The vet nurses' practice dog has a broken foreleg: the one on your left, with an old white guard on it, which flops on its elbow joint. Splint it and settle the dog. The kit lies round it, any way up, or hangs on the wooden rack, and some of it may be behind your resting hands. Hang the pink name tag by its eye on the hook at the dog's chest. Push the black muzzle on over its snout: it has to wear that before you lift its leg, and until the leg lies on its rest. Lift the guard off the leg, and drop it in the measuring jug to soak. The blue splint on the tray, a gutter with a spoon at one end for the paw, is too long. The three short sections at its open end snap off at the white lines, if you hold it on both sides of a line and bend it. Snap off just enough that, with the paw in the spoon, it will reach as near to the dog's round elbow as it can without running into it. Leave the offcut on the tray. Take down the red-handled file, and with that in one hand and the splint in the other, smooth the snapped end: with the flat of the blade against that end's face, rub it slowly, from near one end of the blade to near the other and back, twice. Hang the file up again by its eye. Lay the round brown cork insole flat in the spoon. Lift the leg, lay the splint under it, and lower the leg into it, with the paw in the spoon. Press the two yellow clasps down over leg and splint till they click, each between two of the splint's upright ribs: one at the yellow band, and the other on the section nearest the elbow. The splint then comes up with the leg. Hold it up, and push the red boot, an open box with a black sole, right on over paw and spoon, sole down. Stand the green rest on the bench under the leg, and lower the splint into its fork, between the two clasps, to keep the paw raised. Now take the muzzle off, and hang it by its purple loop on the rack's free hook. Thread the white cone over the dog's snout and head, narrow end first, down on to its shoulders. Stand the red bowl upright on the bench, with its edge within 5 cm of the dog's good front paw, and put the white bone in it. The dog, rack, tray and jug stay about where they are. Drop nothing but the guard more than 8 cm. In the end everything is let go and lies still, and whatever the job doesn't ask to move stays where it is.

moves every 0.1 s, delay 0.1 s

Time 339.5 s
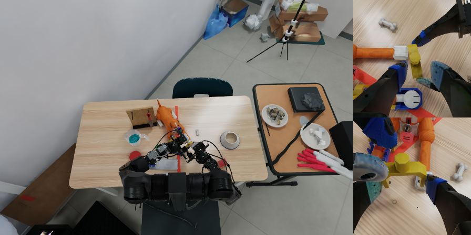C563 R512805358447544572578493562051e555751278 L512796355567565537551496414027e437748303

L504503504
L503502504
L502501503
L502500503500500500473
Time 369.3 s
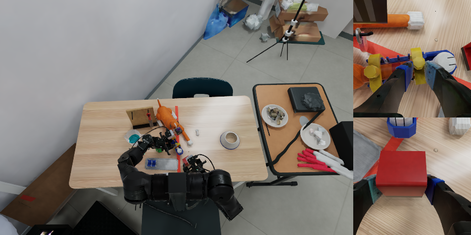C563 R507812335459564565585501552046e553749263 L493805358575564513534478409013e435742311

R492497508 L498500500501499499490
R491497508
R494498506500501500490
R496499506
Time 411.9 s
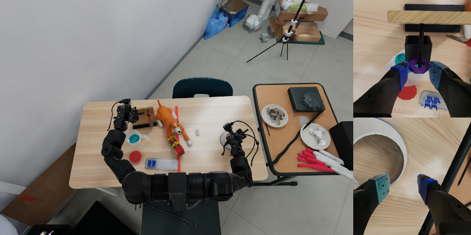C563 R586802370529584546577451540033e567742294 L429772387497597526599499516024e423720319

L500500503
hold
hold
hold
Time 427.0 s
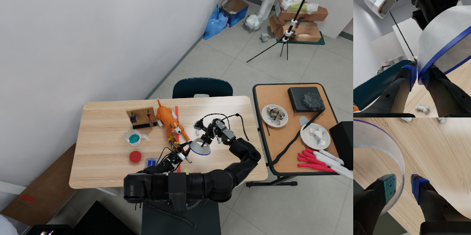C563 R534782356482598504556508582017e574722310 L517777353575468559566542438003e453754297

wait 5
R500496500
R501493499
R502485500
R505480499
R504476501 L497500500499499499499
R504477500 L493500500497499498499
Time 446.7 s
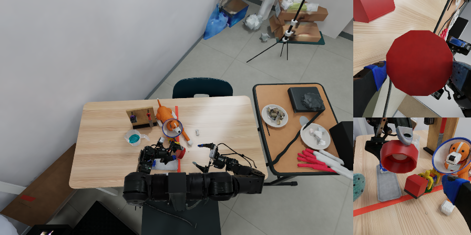C563 R517778336406505535535500594093e578731288 L501783338584552516544418536073e448756276

R498504496502500505500 L513493500498500493490
R499505496501500503500 L508496500498500495490
R499504496501500502500 L507496500499500495490
R499504496501500502500 L506496500499500496490
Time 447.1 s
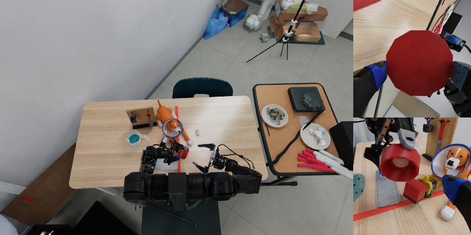C563 R517778336406498535535498594093e576734289 L505782338587547515539416537073e451757276

R499504496501499502500 L506496500499499496490
R498504496500499502500 L507496500499499496490
R498503496500500503500 L507496500499500496490
R499503497 L504497500499500497490
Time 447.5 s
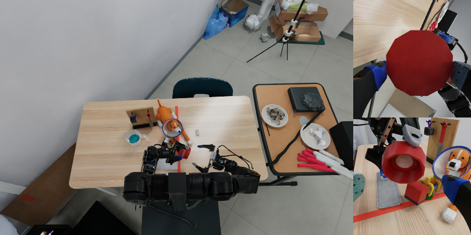C563 R516778335406494534534498594093e575735289 L507781337589543514535415539073e453757276

R500503497 L502498500
R500503498 L501498501
R500502498
R500502498
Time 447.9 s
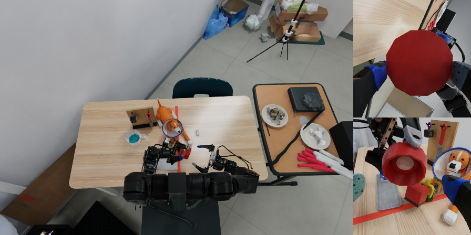C563 R516778335406493534534498594093e575736289 L508781337590542514534415539073e453757276

R500502498 L500498501
R500502498
R500502499
hold
hold
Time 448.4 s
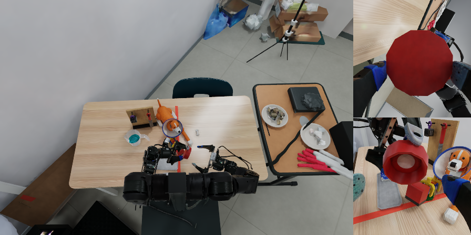C563 R516779334406494534534498594093e574736289 L508780338590542514534414539073e453757276

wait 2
R497500501
R495500502
R489501505
R485501507
R488499506
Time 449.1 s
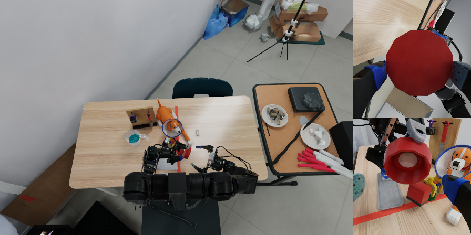C563 R513781334406495534534499594093e573737289 L508780338590542514534414539073e453757276

R490497507501500500494
R490498508501500500494
R489497507501499500495
R491497507
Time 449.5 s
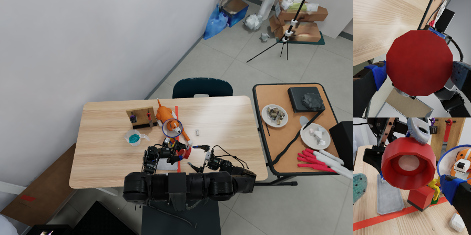C563 R509781336406495533533499594087e572739290 L508780338590542514534414539073e453757276

R495497505
R494497505
R493497505
R492497505
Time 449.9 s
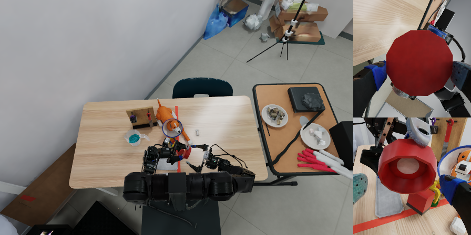C563 R507781337406496533533499594087e571739291 L508780338590542514534414539073e453757276

R493496505
R495497505
R497496504500500501460
R499497503500500501460
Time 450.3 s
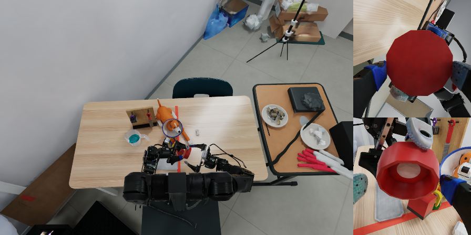C563 R506781338406495534534500594074e571740291 L508780337590542514534414539073e453757276

R499498501501500500460
R499498502501500500460
R499498501500499500460
R499498501500499500460
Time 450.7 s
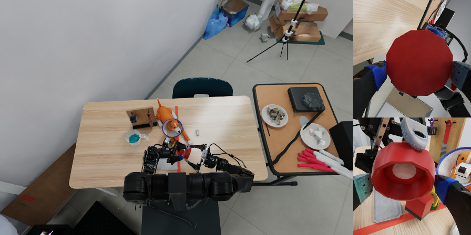C563 R506781338406495534534499594072e571740291 L508780337590541514534414539073e453757277

R499498501
R499498501
hold
hold
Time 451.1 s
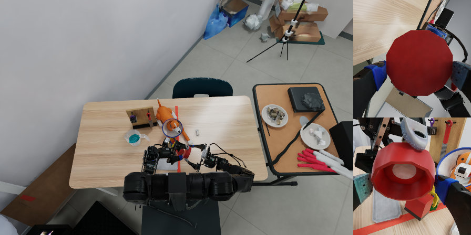C563 R506780338406496534534499594072e571740291 L508780338590541514533414539073e453757277

hold
hold
L500500499500500500516
L500501499500500500516
L500501500500500500514
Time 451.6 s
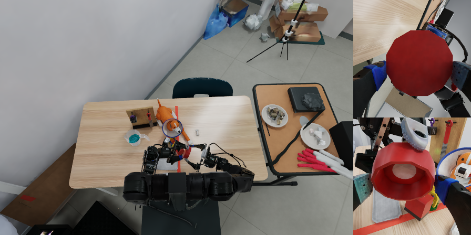C563 R505780338406496533533499594072e571740292 L508780338590541514533414539085e453757277

L500500500
hold
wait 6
R501502500499501499490 L496498499
R502503501499501497490 L492496499
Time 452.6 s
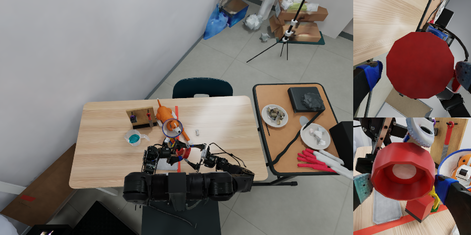C563 R505780338406496533533499594072e571739292 L508780338590541514533414539088e453757276

R504506503497501492490 L483493498
R506507504495501489490 L474491497501500502500
R508508506493501486490 L469490497504499505500
R509509507492501484490 L468490497506499506500
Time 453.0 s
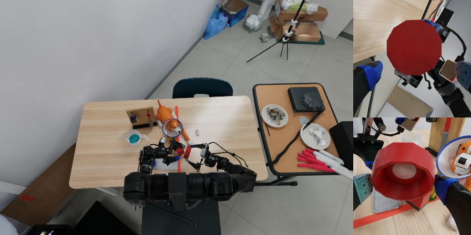C563 R507785339407513534534501594072e574736291 L500777337589543515536414537088e448756275

R509508508493501484490 L470493498510499509500
R509508508493501484490 L471496500512499512500
R508508508493501483490 L474497500514500514500
R509508508493501483490 L473498501515499515500
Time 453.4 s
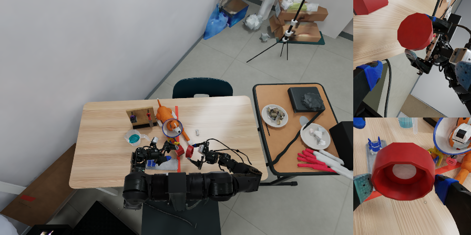C563 R511790342414540533537503593072e577732292 L489775336582553523548416525088e442754270

R508508508493501484490 L474498501515499515500
R508509508493501483490 L474498501514499515500
R509508508493501483490 L474498501515499514500
R509507509493502484490 L474498500515499514500
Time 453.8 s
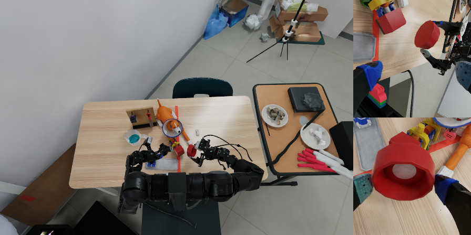C563 R514795344426561529539504592072e578730293 L480774336571561534562422511088e438752265

R509508509493502483490 L474498500514499515500
R508509509493501483490 L475497501514499515500
R506509509493501484490 L475497500514500514500
R508510509493502484490 L475498500514500514500
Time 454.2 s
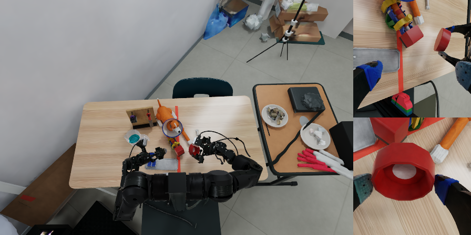C563 R519799347444580522542504591072e576730298 L471773337558566548576435497088e435748258

R509511508493502483490 L474498500514499515500
R511511509492502482490 L475498500514499515500
R509510509492502483490 L475497500514500514500
R510511510493502483490 L475497500514500514500
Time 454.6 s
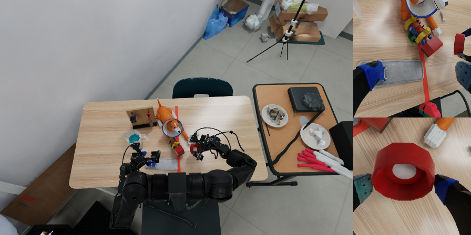C563 R523804350468594512544503590072e570733305 L459773337542565564589457486088e435743250

R511512509492502482490 L475498499514499514500
R511511508492502482490e475511516 L476498499514499514500
R506506506496502489490e483509507 L485499499508499508500
R504506505496502492490 L487499499506499506500
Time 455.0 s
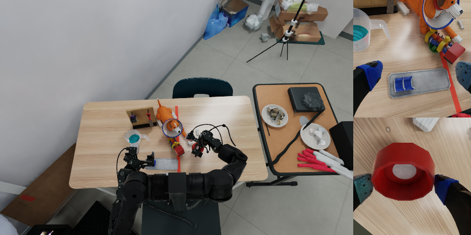C563 R525807354489599505546501589072e562736312 L451771337530559575595476480088e436738244

R508509502494502489490 L485499500508499508500
R508507504495501489490 L484501499508499509500
R504503504498501494490 L490501499504499505500
R506503502498501494490 L491501499503499503500
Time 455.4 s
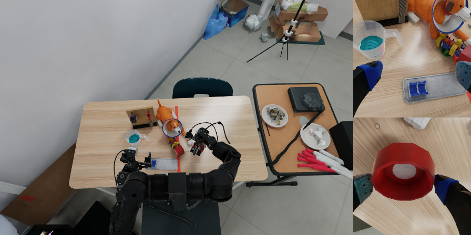C563 R527810354500600499548501587072e557737314 L447771337524554581597487479088e437737242

R506503502497501493490 L491500500504499504500
R504503503497500494490 L490501499504499505500
R504503503497500494490 L491500499504500504500
R505503502498500495490 L493500499503500503500
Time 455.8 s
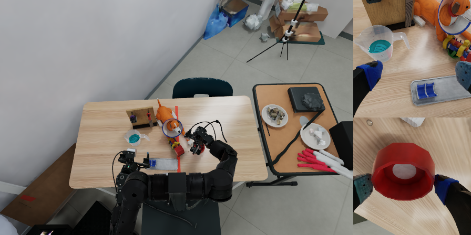C563 R529811355507600495549501587072e553737317 L444770338521550584598494479088e438736241

R504502502498501495490 L493501499503499503500
R505502502498501495490 L493500499503499504500
R503501502499500496490e492503500 L495501499
R503500501e496503498 L497500500
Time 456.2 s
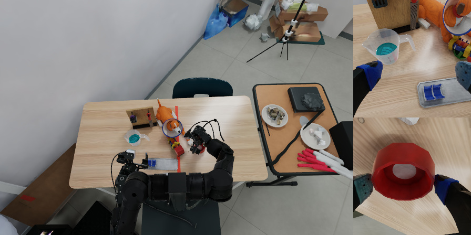C563 R530812355513599493549500587072e550737318 L442770337518548586598500479088e439736240

hold
R501502497
R502502497
R501501497
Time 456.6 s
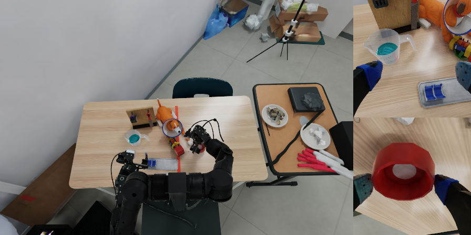C563 R530812356514599493549499587072e549738318 L442770337518548586598500479088e439736240

R501501498
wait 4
R501501500
R502505499
R502508499
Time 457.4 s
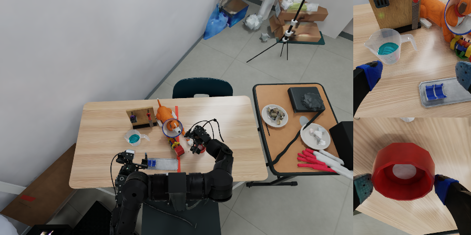C563 R531813356515599492549499587072e548738318 L441771337518548586598500480088e439736240

R500509499
R499508500
R499508499
R500507499
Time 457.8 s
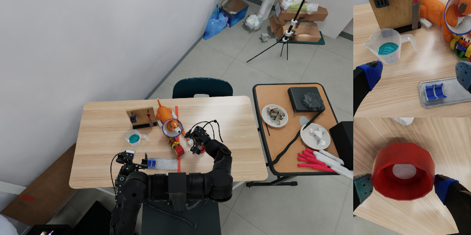C563 R531816356514599492550499587072e547739318 L441771337518548586598500480088e439736240

R500506499
R500505500
R500504500500500500514
R499503500500500500512
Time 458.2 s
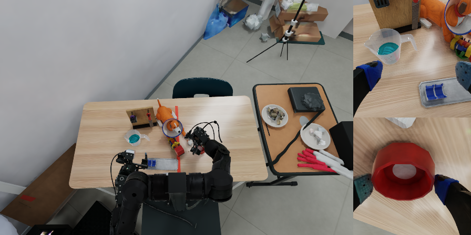C563 R531818356514599492550499586072e545739318 L441771337518548586598500480088e439736240

R499501500500499500510
hold
hold
hold
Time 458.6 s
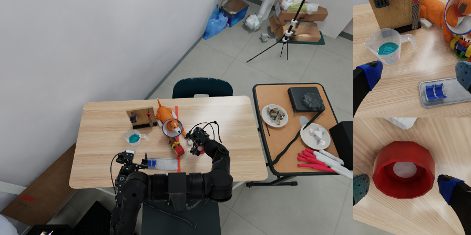C563 R531818355515599492550499587082e545739318 L441771337518548586598500480088e439736240

R499496501
R499492501
R497484503501501500500
R496478504502502501500
R494477508505505503468
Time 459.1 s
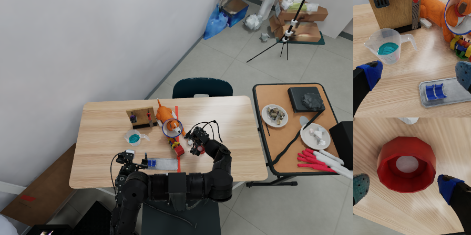C563 R531815355515598492549500587082e547739318 L441771337518548586598500480088e439736240

R495479511507507504468
R497487512509511505480
R498493512510513507500
R499498511511514508500
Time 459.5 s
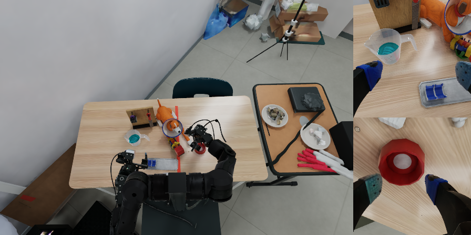C563 R529808360507600502561494579051e553738316 L441771337518548586598500480088e439736240

R499501510511515508500
R499501511511515508500
R499501511511515507500
R500500511511515507500
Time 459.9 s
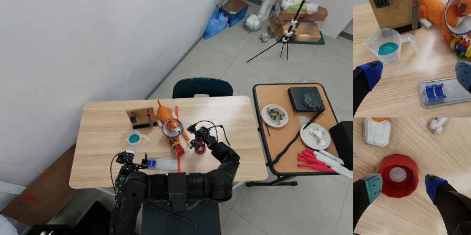C563 R528809363499599514575491566051e556739312 L441771337518548586598500480088e439736240

R499500510511515508500
R500500511511515508500
R500501510511515507500
R500501510511515507500
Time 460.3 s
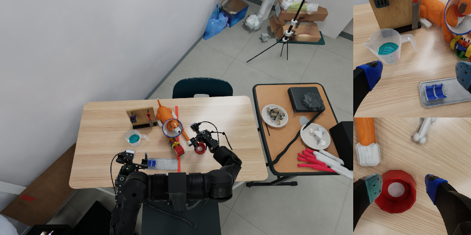C563 R528809368493594533589491545051e558742308 L441771337518548586598500480088e439736240

R499501510511515508500
R500500506507509505500
R500500505506508504500
R498499508507510505500
